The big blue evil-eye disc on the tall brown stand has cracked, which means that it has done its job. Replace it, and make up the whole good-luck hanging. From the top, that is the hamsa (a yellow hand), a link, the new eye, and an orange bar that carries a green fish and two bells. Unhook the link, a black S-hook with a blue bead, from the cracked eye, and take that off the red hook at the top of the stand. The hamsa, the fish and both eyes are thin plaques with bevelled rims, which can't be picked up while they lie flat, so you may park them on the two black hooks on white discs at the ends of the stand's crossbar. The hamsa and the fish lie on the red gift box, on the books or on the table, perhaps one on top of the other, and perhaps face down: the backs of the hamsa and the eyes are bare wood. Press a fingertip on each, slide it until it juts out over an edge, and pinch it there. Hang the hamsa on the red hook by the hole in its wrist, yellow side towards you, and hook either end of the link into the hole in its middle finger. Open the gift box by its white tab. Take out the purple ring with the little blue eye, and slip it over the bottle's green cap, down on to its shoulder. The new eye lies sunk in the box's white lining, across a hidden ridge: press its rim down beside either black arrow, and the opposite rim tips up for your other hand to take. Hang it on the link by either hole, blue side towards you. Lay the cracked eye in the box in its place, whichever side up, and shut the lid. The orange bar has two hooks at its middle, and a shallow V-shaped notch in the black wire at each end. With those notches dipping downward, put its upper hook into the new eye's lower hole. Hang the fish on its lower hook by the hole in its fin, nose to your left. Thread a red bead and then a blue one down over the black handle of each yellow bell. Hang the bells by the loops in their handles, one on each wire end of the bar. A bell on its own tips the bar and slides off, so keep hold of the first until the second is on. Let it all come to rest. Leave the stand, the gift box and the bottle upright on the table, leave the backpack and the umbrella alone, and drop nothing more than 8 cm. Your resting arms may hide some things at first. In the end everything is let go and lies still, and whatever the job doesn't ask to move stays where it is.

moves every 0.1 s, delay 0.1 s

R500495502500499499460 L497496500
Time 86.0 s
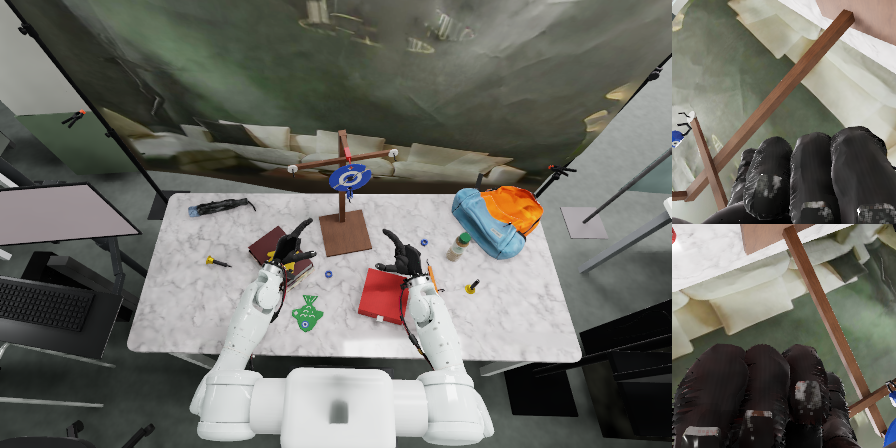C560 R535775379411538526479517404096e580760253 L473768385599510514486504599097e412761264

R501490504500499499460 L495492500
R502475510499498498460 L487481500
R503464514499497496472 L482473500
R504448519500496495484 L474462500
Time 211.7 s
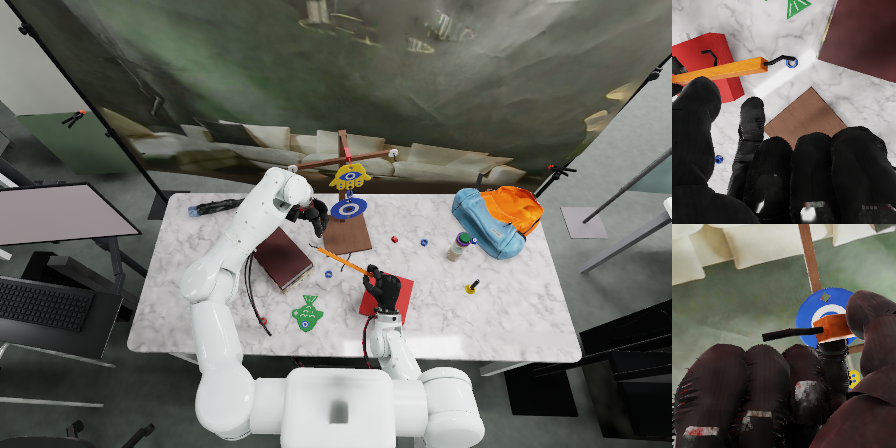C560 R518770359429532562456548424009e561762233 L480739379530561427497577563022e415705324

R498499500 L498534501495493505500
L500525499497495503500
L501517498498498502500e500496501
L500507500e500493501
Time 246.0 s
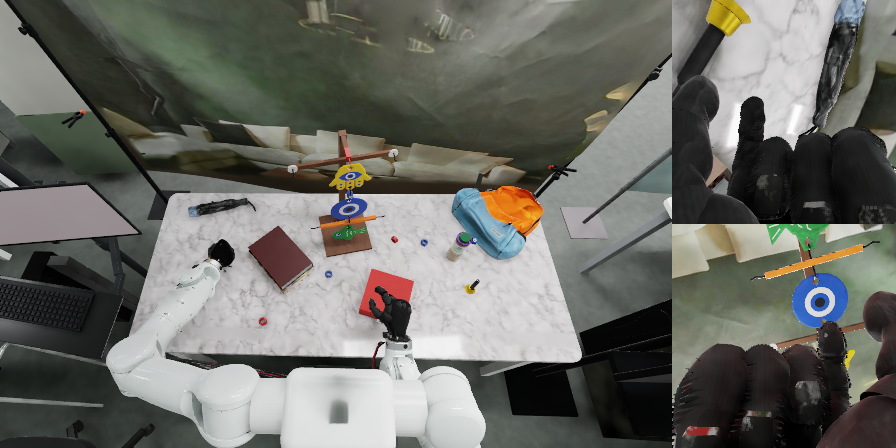C560 R524767338428532562457549424023e569750216 L380805386458590513524497597022e377717280

L501518499499502507500
L501514498499501505500
L500508499
L500504499
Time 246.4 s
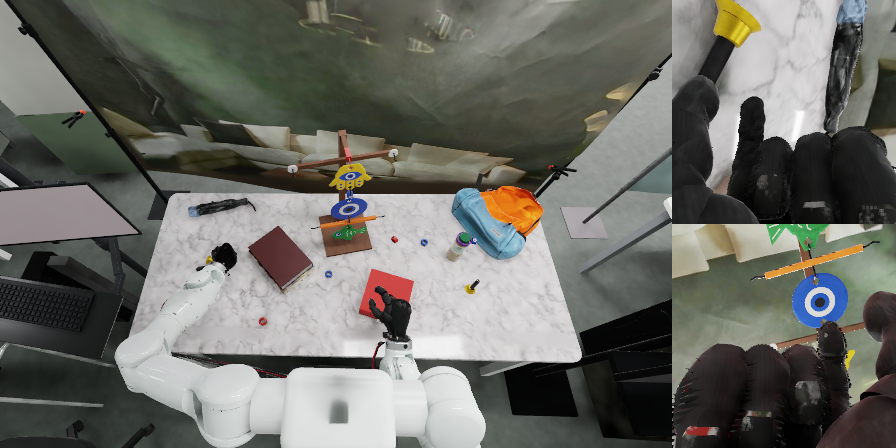C560 R524767338428532562457549424023e569750216 L380810386451586513525500597022e378720282

hold
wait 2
L496508500
L493514501
L493515501499499500500
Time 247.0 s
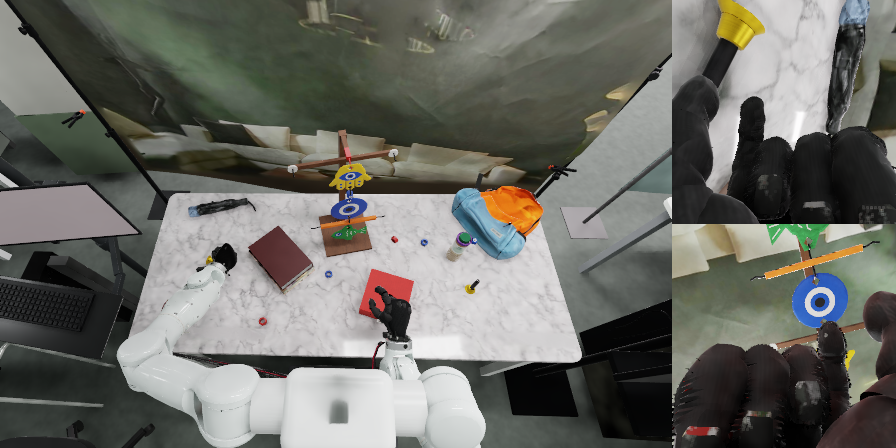C560 R524767338428532562457549424023e569750216 L378812386451586513525500597022e379721282

L494512501
L495510501
L496509500
L497507500
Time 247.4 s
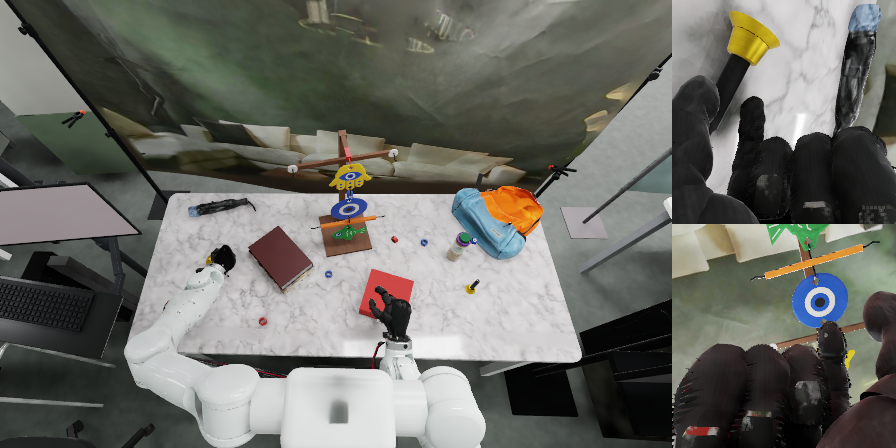C560 R524767338428532562457549424023e569750216 L376816387451586512524500597022e381724284

L498506501
L497507501
L497508501
L498506500
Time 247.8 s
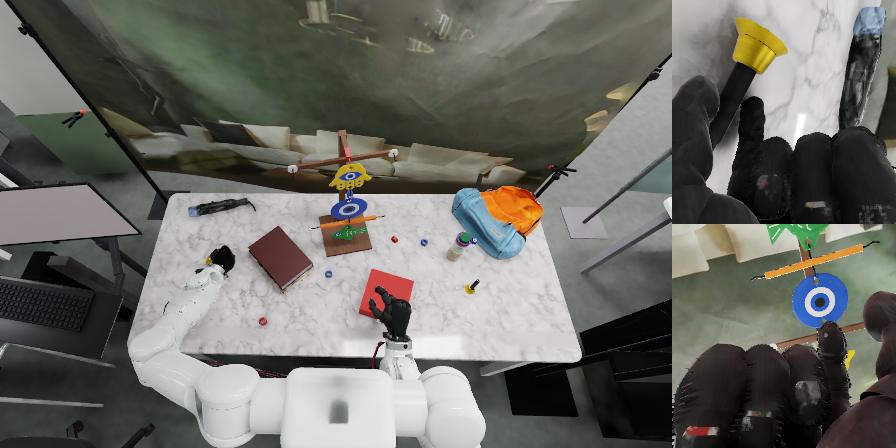C560 R524767338428532562457549424023e569750216 L375819387451586512524500597022e382725285

L499503500
hold
hold
hold
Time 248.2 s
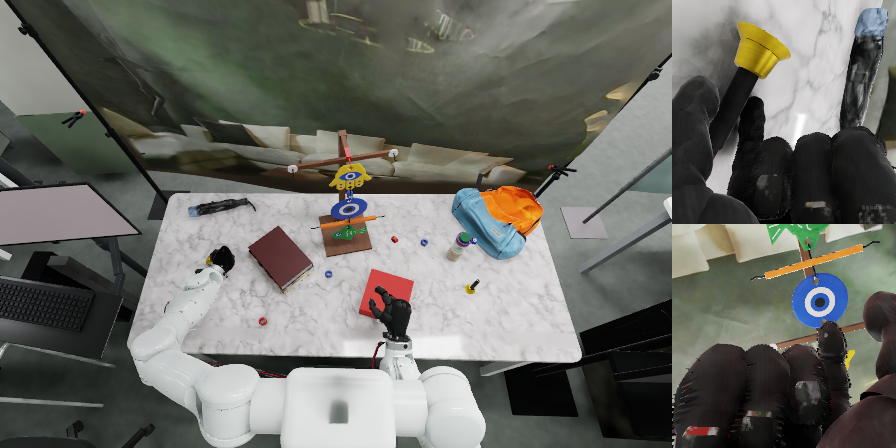C560 R524767338428532562457549424023e569750216 L375819388451586512525500597022e383726286

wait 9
L501501499500500500493
L501501499500499500493
L501501499499499500489
L501501499500500499490
L501500500500500499493
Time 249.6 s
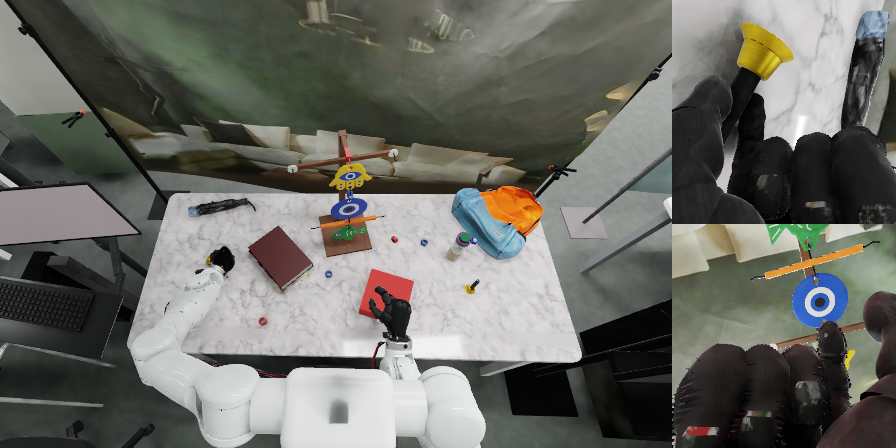C560 R524767338428532562457549424023e569750216 L375820387451587512524500597011e383726286

L500500500500500500495
L500500500500500500495
L500500500500500500495
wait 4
L500495500
L500489500
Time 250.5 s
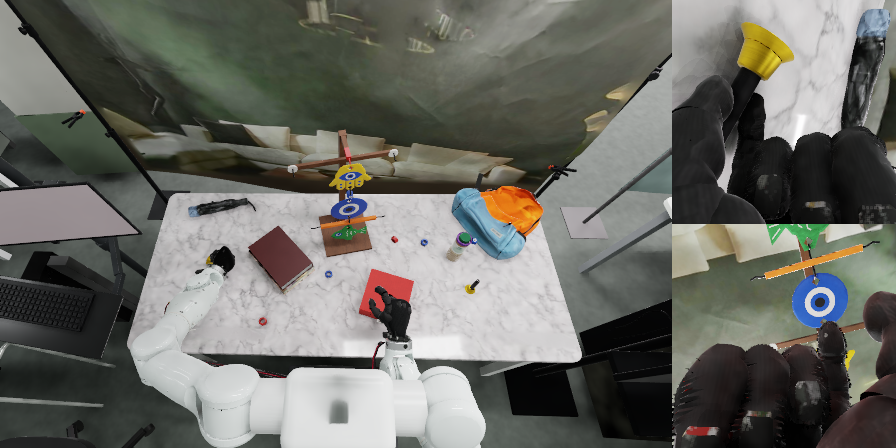C560 R524767338428532562457549424023e569750216 L375819387451587512524500597011e382725285

L501481500501499498493
L502476501502499497493
L504477498503497493493
L505481496504495490493
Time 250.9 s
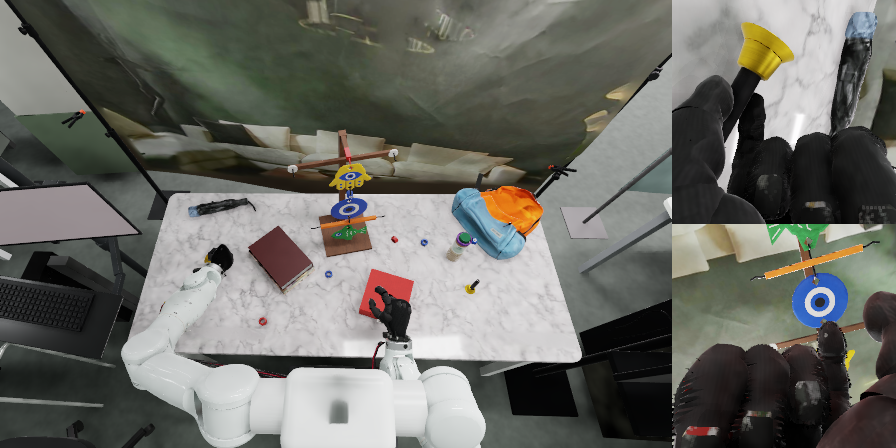C560 R524767338428532562457549424023e569750216 L376812386456589512521498598011e379721282

L508484491506492485493
L511485488508490480493
L512486485508489478493
L512486484508488477493
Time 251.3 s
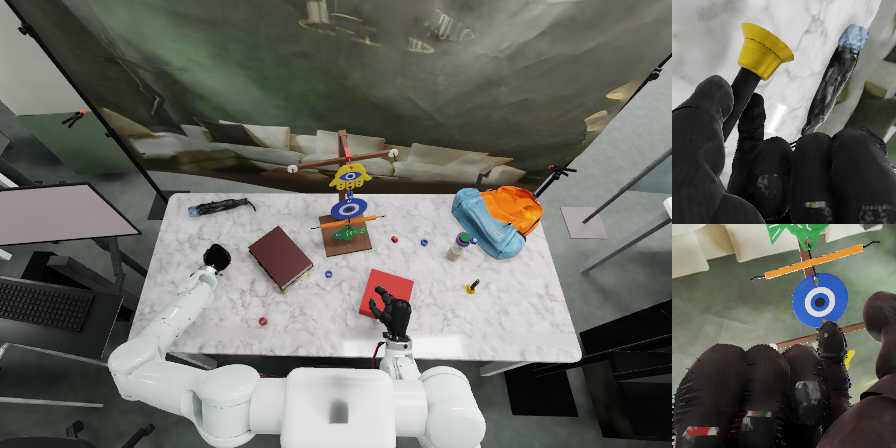C560 R524767338428532562457549424023e569750216 L379806382479596516505484599011e376717276

L513486484509488477493
L513487484509488477493
L514490483509489477493
L514492483509489477493
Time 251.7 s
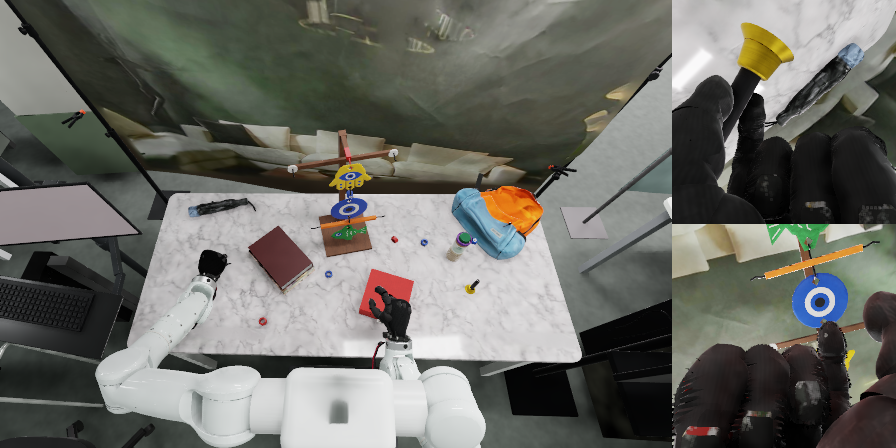C560 R524767338428532562457549424023e569750216 L384800377505596526483475595011e374714270

L514496482508488476493
L514498482508488476493
L515500482508488477493
L515502482508488477493
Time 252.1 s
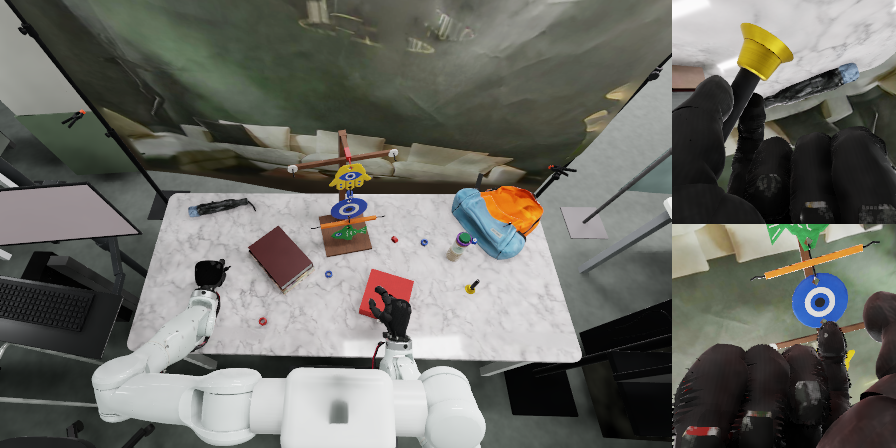C560 R524767338428532562457549424023e569750216 L389798370533584543454474585011e373715266

L517506482509488476493
L517509481509488476493
L517512481508488476493
L517512482508489476493
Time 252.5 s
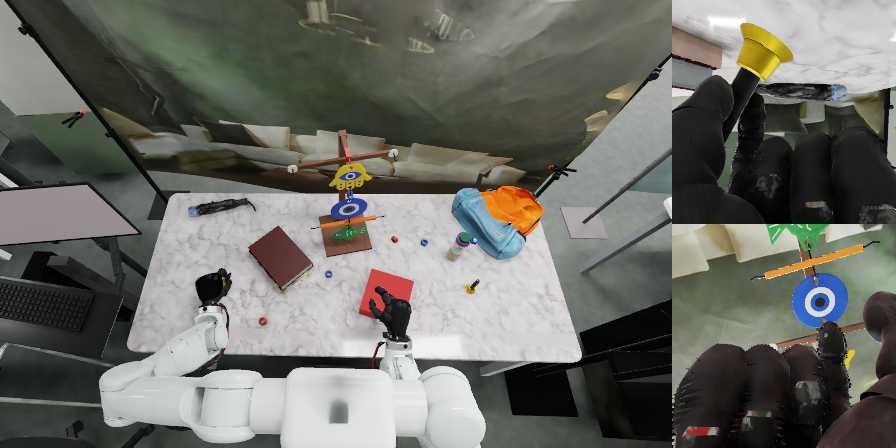C560 R524767338428532562457549424023e569750216 L395800363550563560433484572011e375721264

L515511484508490479493
L512510486507490482493e511524487
L509508489505492485493e510520487
L506506491504493487493
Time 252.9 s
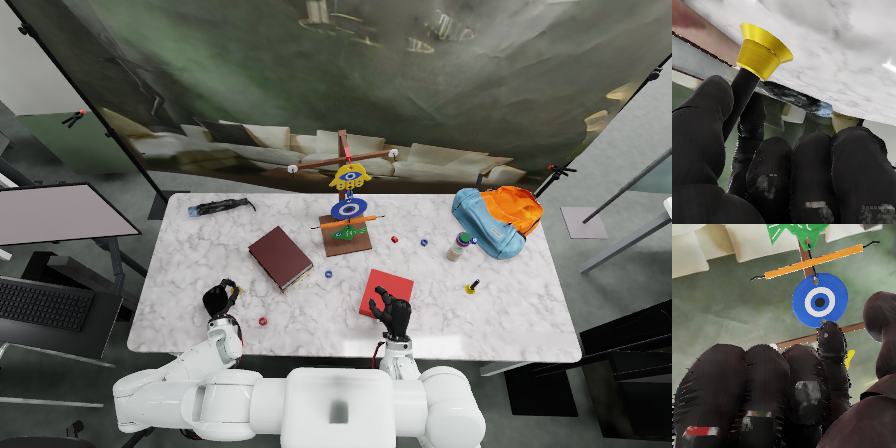C560 R524767338428532562457549424023e569750216 L400803358555544571422496563011e378728261

L503504494503495492493
L503502496502497495493
hold
hold
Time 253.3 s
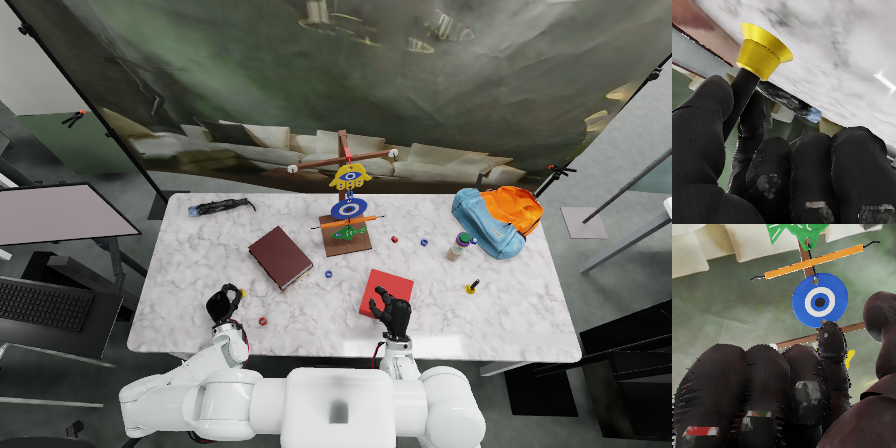C560 R524767338428532562457549424023e569750216 L401805355555535575419503558011e380732259

hold
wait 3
L499504501499500500493
L499507501
L499508501498499500493
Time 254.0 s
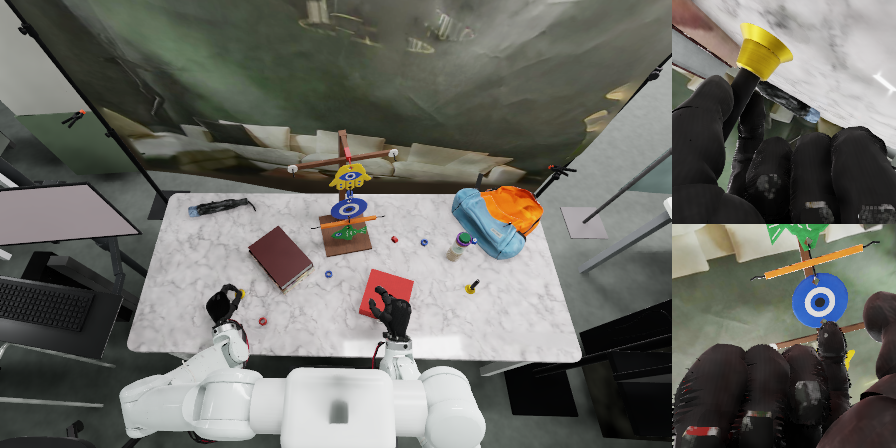C560 R524767338428532562457549424023e569750216 L401806356555535576418503558011e381733259

L500508501497499500493
L500508501
L499507501
L500505500e504506494
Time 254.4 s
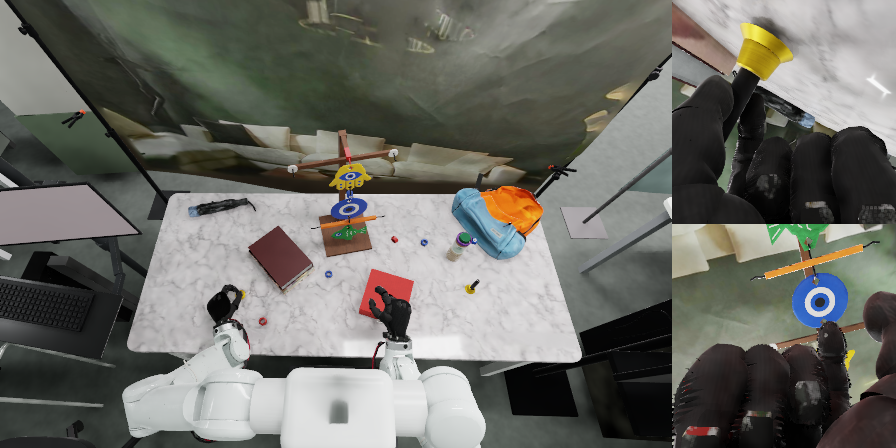C560 R524767338428532562457549424023e569750216 L400809356554537575418505557011e381734258

L501502500e503504494
hold
hold
hold
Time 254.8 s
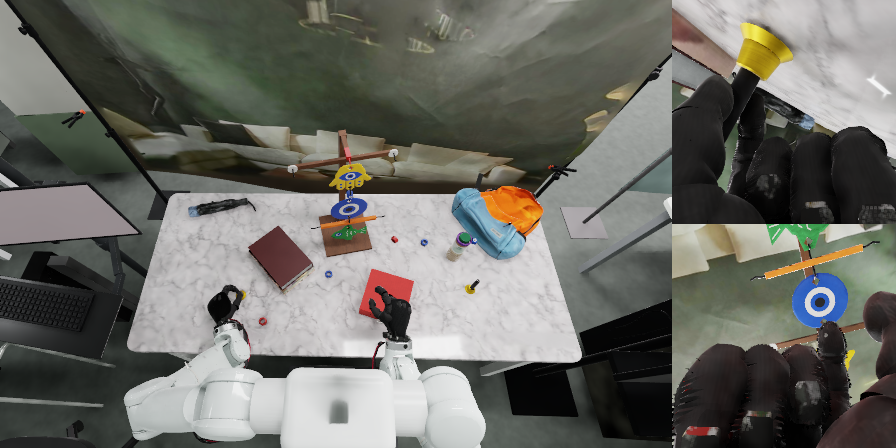C560 R524767338428532562457549424023e570750216 L401809356554537575418505557011e382735257

hold
R501502504499499498514 L500501500500500500523
R503505508499498496514 L500500500500500500523
R507509519499496490508 L500500500500500500514
R510514527498494485500
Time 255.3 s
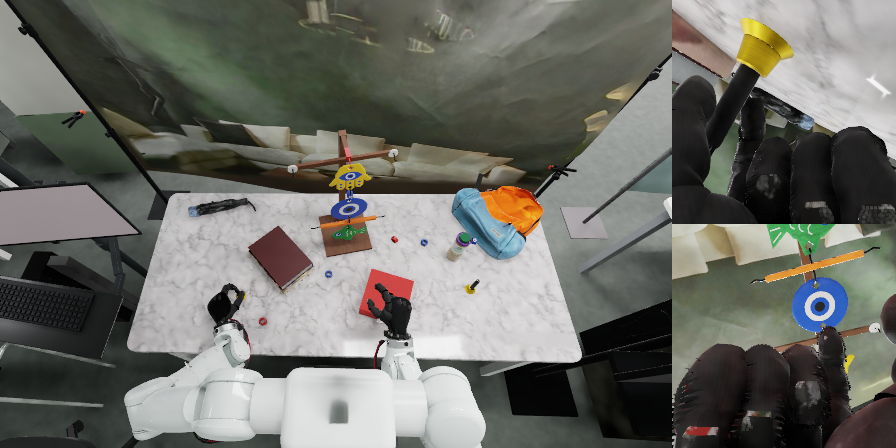C560 R525769341428538558462550422036e573752220 L401810356554537575418505557026e382735257

R514518537497493479500
R516522543496492475500
R518522548496491474500 L497498495
R518522549496490474500 L494495491
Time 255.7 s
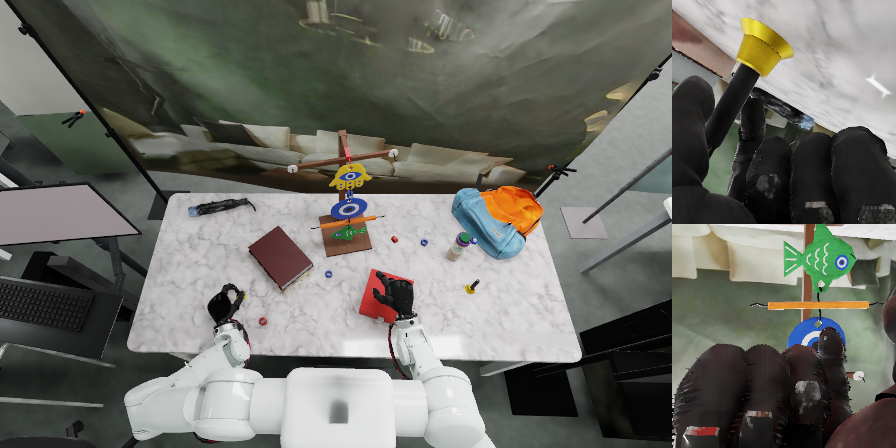C560 R529777354437560548485552416036e581754232 L401810356554537575418505557026e382735257

R518523550496490473500 L489492483500501500500e492487488
R517524550496490473500 L487491478500502501500e490482486
R517523550496491474500 L489494469497507504500
R517523549496491474500e512491560 L493496465496512506500
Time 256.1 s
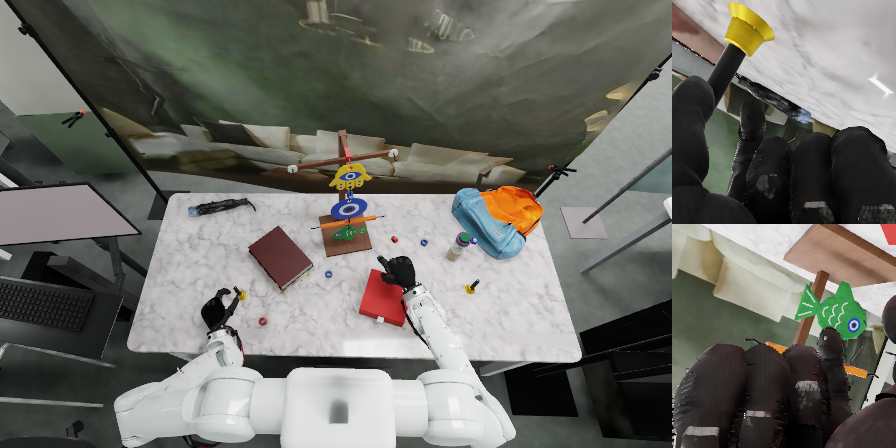C560 R537789375462586534520543412036e590754256 L396806348557539573420504560026e378728254

R517524549495490474500e507488561 L500500462494518509500
R517525549495490473500 L505504460493521511500
R516523550496491474500 L518507467492523512500
R514523549496491474500 L529509474492524513500
